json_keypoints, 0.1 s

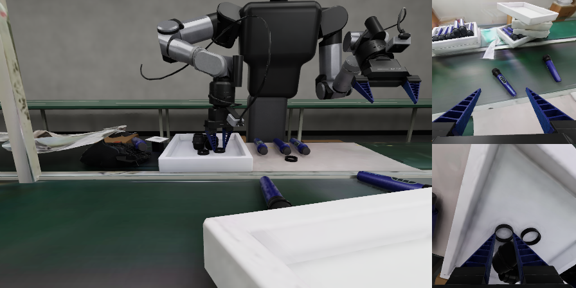R 275 -242 35, 1 1 -100, 54 -84 0, 40. L 438 228 219, 79 -10 -60, -12 -99 1, 103. Camera 1073 -229 262, -97 -3 -26, -3 100 0
{"right": {"points": [274.1, -242.4, 155.0, 258.6, -216.4, 35.1, 291.3, -266.8, 34.9]}, "left": {"points": [342.8, 240.1, 291.2, 430.9, 166.9, 219.9, 445.3, 289.4, 218.7]}}

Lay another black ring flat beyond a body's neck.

{"right": {"points": [275.9, -240.9, 160.1, 271.1, -231.7, 40.1, 281.9, -248.5, 40.1]}}
